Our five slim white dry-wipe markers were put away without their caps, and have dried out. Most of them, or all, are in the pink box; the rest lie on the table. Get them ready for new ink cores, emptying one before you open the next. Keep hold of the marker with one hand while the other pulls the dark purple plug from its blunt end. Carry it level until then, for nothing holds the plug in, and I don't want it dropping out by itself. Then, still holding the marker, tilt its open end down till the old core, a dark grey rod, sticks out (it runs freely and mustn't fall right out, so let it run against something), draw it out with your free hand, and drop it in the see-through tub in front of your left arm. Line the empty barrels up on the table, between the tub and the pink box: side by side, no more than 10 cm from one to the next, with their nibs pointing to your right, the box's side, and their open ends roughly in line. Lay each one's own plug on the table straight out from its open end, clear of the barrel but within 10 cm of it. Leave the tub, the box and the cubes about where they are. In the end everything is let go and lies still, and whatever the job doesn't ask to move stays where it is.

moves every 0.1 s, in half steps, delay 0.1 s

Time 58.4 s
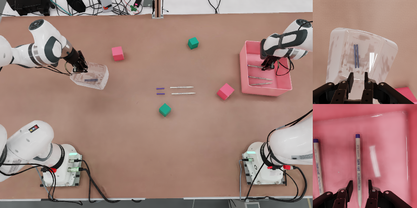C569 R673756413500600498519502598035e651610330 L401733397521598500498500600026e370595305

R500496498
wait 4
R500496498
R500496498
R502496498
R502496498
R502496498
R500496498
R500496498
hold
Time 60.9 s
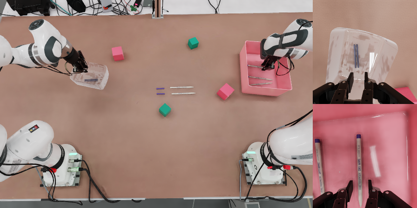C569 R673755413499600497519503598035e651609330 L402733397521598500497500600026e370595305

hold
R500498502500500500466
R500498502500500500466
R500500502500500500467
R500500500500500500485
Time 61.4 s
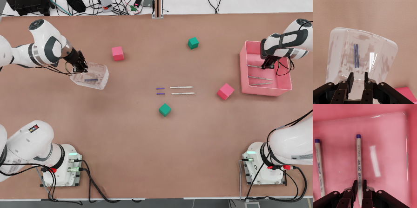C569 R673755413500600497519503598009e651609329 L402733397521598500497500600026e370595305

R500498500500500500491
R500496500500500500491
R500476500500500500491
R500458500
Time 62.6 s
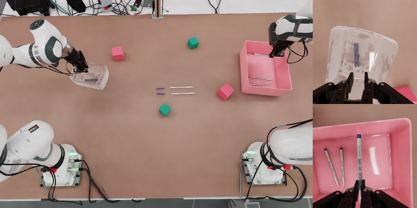C569 R663722412500600499518501598009e646597310 L404733397522598500497501600026e371596305

R308500461500490500491 L640500491
R306506461500490500491 L670500489
R310504465502490500491 L684502491504502500500
R314500469504490500491 L690502491504502498500
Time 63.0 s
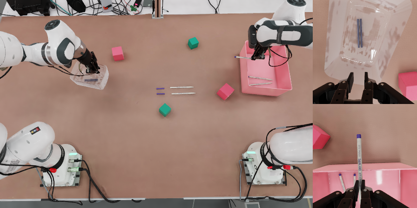C569 R633722406500600497513503599009e640594305 L427732394522597499497502600026e374597308

R316500471504490500491 L688504493
R314502473504490502491 L682506495
R314514473504490502491 L682510497502500496500e556536562
R316526475504490502491 L682510499e566540562
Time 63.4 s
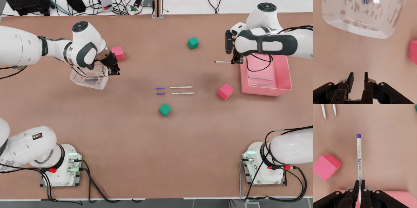C569 R604722400501600498507502600009e634594303 L456731391524597499497502600026e380600315

R316544479502490502491 L684512499
R314562483500490502491 L686510499504502498500
R310574489500492502491 L682516499
R306578497500492504491 L676522501
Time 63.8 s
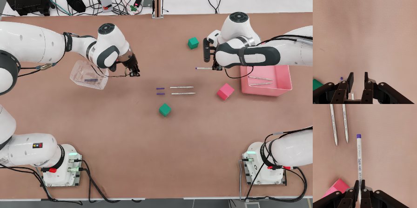C569 R578727392502600500502500600009e628596306 L485730388526596500497501600026e390606323

R322588503498492504491 L652542505
R340594507498494504491 L636560509
R382594513498496504491 L610578513
R416592520 L592590514e588580536
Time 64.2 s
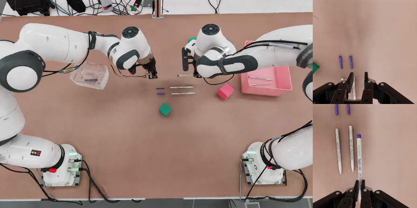C569 R555738388501600500498500600009e621602315 L507736387527596499497502600026e402615330

R450572524 L578582514e580572524
R470550526 L570568516
R480530524 L564542512506502500500
R482516522 L554522512506502500500
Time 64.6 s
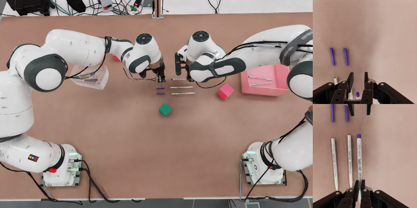C569 R551746389500600499498501600009e617607321 L517747387526596498497503600026e411625334

R482512518 L538510510506502500500
R482512518 L526504510506502502500e532510486
R484512516 L514502508506502502500e526502484
R484514514 L510502502506502504500
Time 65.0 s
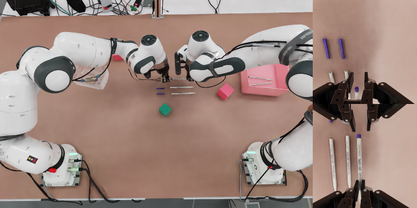C569 R551746390500600500498500600009e616608322 L521748389527596499496502600026e414629335

R488514510 L508500498
R492512506 L506498496
R496506502 L504498496
L504498496
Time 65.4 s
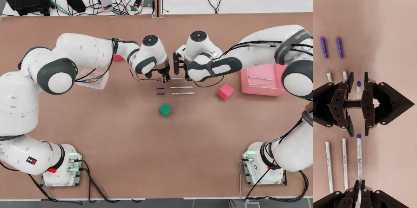C569 R549748391500600500498500600009e615609323 L522749389527596500497501600026e416629334

R502494498 L504498496
R502494498 L502496496
R502494498 L500494498
R502494496 L496494500
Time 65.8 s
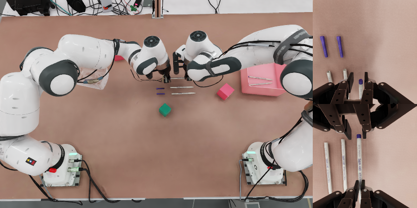C569 R549748392500600500498500600009e615610323 L523749389526597500497501600026e417629333

R502494496 L494494502
R502494496 L494496500
R502494496 L494498498
R502494496 L496500496
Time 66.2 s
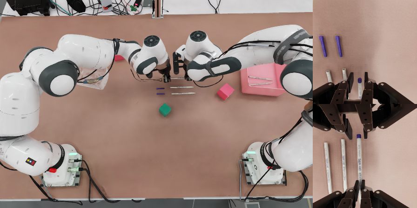C569 R549748392500600500498500600009e615610323 L522748389526597501498500600026e417628333

R504494496 L496502494
R504496496 L496502494
R504498494 L496502494
R504500494 L496502494
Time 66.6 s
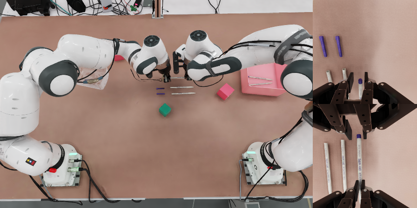C569 R549747392499600500498500600009e615609323 L522748389526597501498500600026e417628333

R504502492 L496500496
R504502494
R504500494
R502500496
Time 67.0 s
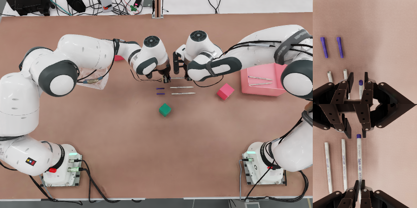C569 R549748391500600500498500600009e615609323 L522748389526597500498500600026e417628333

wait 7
L504500500
L506500500
L506500500
L504502500
L504502502
L504502502
L504502502
L504502502
L504502502
L504502502
L504502502
L504502502
L504502502
L504502502
L504502502
L504502502
L502502502
L502502502
L502502502
L502502502
L502502502
hold
hold
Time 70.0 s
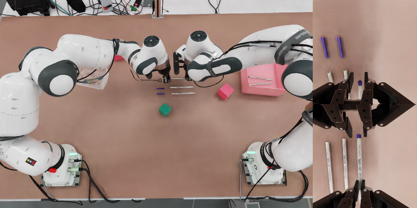C569 R549747391500600500498500600009e615609323 L522748389526597500498500600026e417628333

hold
hold
hold
L500498500500500500474
L500498500500500500474
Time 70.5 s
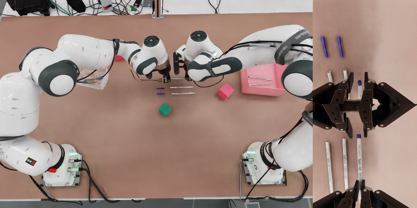C569 R549747391500600500498500600009e615609323 L522748389526597500498500600026e417628333

L500498500500500500475
L500500500500500500491
L496500500500500500493
L494498500500500500493
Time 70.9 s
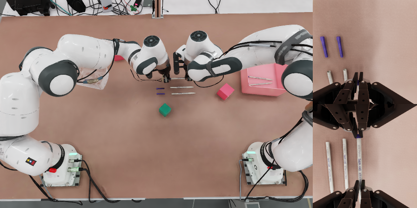C569 R549747391500600500498500600009e615609323 L522748389526597500498500600008e417628333

L484496500500500500493
L474494500
L456494500
L438494498e472462488
L420494498e464452484
L404494495
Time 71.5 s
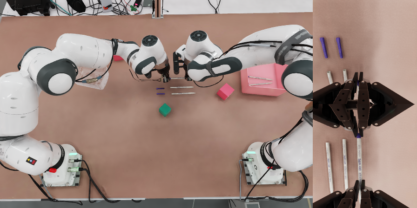C569 R549747391500600500498500600009e615609323 L520748389528596499498501600008e415627333

R506504500 L402502493
R510508498 L406508491
R536522498498498496491 L420520492
R558534496 L434530490
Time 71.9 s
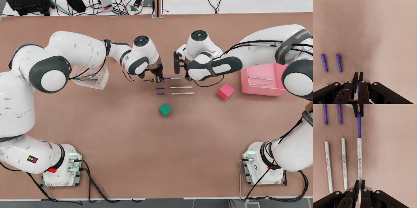C569 R551748391500600499499501600009e616609323 L510751390527596500497501600008e411625334

R574542500500498494491 L452528490
R580544504502498494491 L466522490
R558532510504496484491 L476512492
R534518516506496472491 L482508494
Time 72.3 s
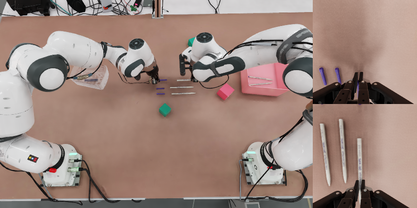C569 R562753391504600497499503600009e616609324 L506755389527596500497501600008e410624334

R506500520506496456491 L484504494502502502519
R484486522506498444491 L484504496502502502519
R466472526508498436491 L484500496502502502519
R460468528508498434491 L484496496502502502509
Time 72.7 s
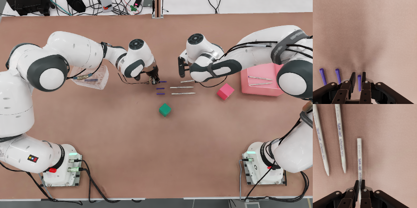C569 R564751390527596496498504600009e610612324 L506755389527596499497501600027e410624334

R462470532508498438491 L488480496502502498500
R466474536510498444491 L492464496
R478474534510500460491 L512462494502502484500
R488472530512500472491 L528464492502502470500
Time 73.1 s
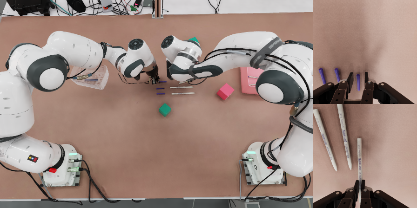C569 R559745389552585497497506600009e600619324 L507753390529596500497501600027e408624335

R496468524512500484491 L546478488502502456500
R502462518510500490491 L554498488500500448500
R504468518510500492491 L566514488498500442500
R504474516510500494491 L576522490498500440500
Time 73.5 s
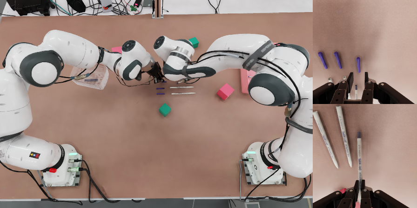C569 R558742389556583496498505600009e597622324 L515749390551586502498499600027e403629340

R502482516510498494491 L578522494498500444500
R502486514510498494491 L578520496498500448500
R504486514510498494491 L572514500498500464500
R504486514510498494491 L568510504498500476500
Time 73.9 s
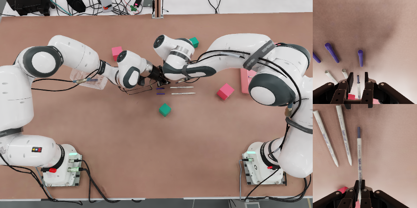C569 R558741390556583497498505600009e597622324 L525753388570571502497500600027e396644350

R502488512508500496491 L560506506500502488500
R502490510506500496491 L556502506502502494500
R502494506 L546500502
R502498504 L536502498
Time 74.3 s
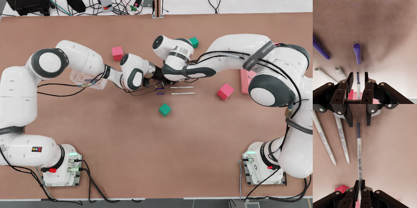C569 R558739391558582500498501600009e596622323 L532754389574567502496501600027e397652352

L522506496
L512510498
L504512498
L502510498
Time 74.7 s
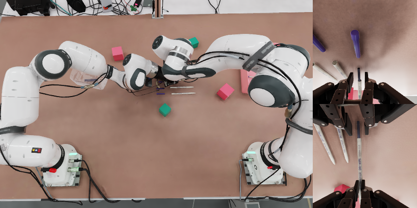C569 R558739391558581500498501600009e596622323 L535754389575566502497501600027e399653352

L504510496
L504508494
L504508494
L504506496
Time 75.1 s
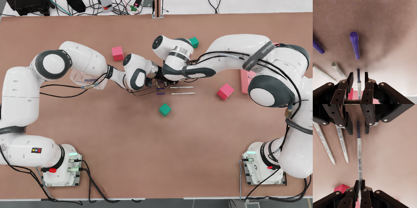C569 R558739391558581500498501600009e596622323 L535754389575567502497500600027e399653352

L502504498
hold
hold
hold
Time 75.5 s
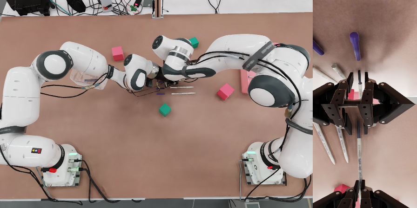C569 R558739391558581500498501600009e596622323 L535755389574567501498500600027e400654352

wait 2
R496500498
R494498498
R492498498
R492496498
R492496498
R492496498
R492498500
R494498500
R494498500
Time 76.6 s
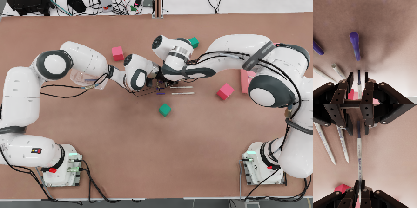C569 R558739391558581500498501600009e596622323 L535755389574567501498500600027e400654352

R496500500
hold
hold
hold
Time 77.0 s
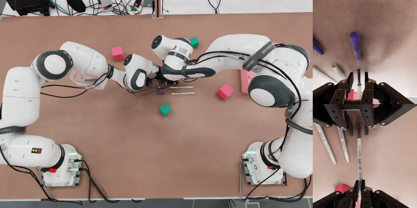C569 R557739391558581500498501600009e596622323 L535755389574567501498500600027e400654352

hold
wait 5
L498498498500500500474
L500498498500500500474
L498498498500500500474
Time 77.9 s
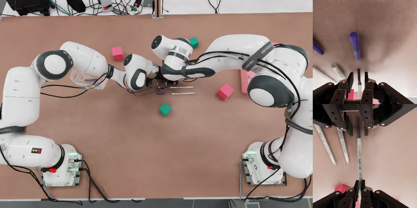C569 R557739391558581500498501600009e596622323 L535755389574567501498500600010e400654352

L498498498500500500491
R500494500 L494498498
R502488500 L490496498
R504470500 L478490498
R508452500 L464484498
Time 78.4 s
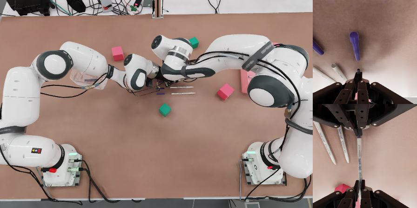C569 R557738391559581500498501600009e596622323 L535755389574567502498500600004e399653352

R512436498 L450476496
R516424498 L440468494
R518432496500498506491 L426450492
R518444494498498510491 L416436490
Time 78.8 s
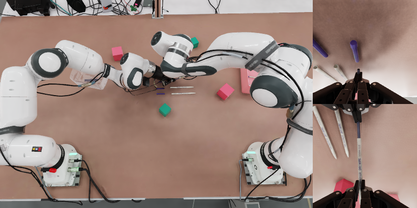C569 R558730392559581501499500600009e597619322 L529752390574567501497501600004e393650353

R512488492498498524491 L396418487502502504497
R510526488496498534491 L380408485502502508497
R506566488496498548491 L350414489502502522497
R498586486496498558491 L326424491500504536497
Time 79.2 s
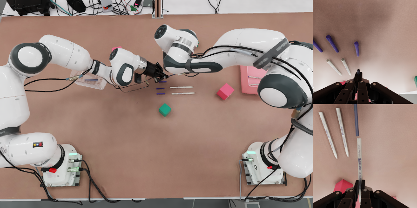C569 R556731394547588501498500600009e602615321 L515741391574567501497501600004e381639349

R492590484498498564491 L304438495500502548497
R490584480498498566491 L294444499502500556497
R490574476498498560491 L292444501502498560497e499326348
R490564476500498556491 L296444501504498560497e519342342
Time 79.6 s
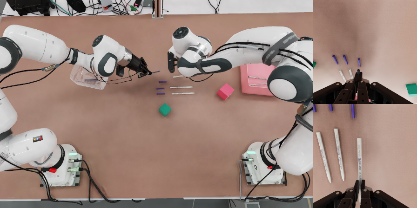C569 R551747394516599499498501600009e609613324 L487734392556583499499502600004e372619337

R494548478500498540491 L302442503504498558497
R494534480502498526491 L306440505504498556497
R494522482502498514491 L308450507504498544497
R490518484500498508491 L312458511504498532497
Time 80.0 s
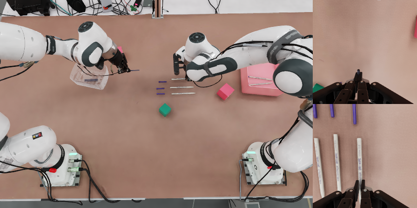C569 R551754393501600499498501600009e613613326 L456729393529596498497503600004e373603319

R490512486500498506491 L316474511504500518497
R494508490 L318486511504502508497e516462416
R496504492 L322494511e514470432
R498502494 L326496515506506498497
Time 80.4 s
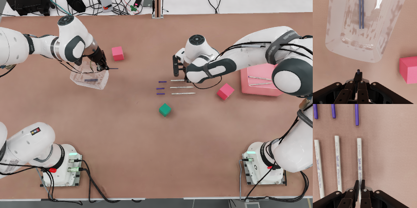C569 R550756392500600499498501600009e612614327 L426728395521598498495503600004e373596307

R498500494502500506520 L348500515506506498497
R500500492500500504520 L370506515506504498497
R502488492500500502520 L414514514506504498497
R504474494500500502509 L448518512506504496497
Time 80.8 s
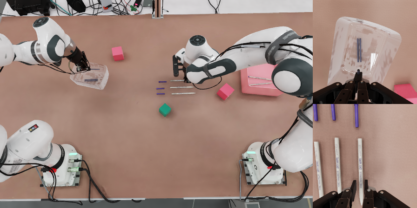C569 R549757392498600499498501600029e613613327 L402731395519598498495503600004e371595304

R514432496 L480512514506506496497
R524394496 L498506518508508496497
R574374492500498498500 L508500522508508494523
R620368485 L512496526508508494523
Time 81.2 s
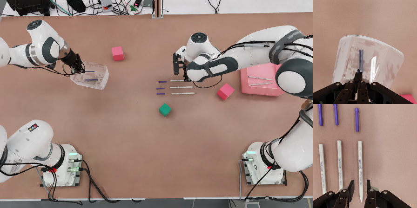C569 R549748393496600499498501600029e616609323 L398733394519598497494504600004e370595304

R670382479498498494500 L512496526508508494523
R700400473496498494500 L512496526508508494510
R712414467496498496500 L512496526508508494500
R712420465 L512496522506506494500
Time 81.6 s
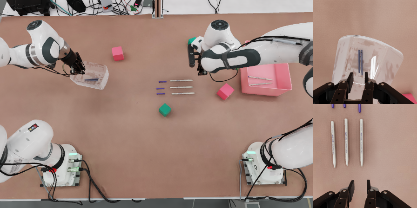C569 R574733393497600498496502600029e626599311 L398733395519598499496502600027e370595304

R710430465498498496500 L512496518504502496500
R706438465 L510496514
R704454467 L508496510
R704468467498498496500 L506496506
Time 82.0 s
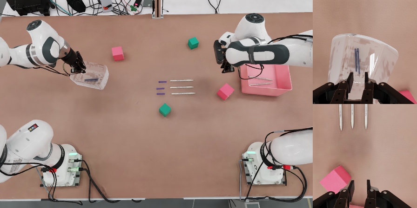C569 R605726391498600497495503600029e635593299 L399733397521598500498500600027e369596305

R704478469 L504498502
R702484469496498498500
R702486473
R702486475496498496500
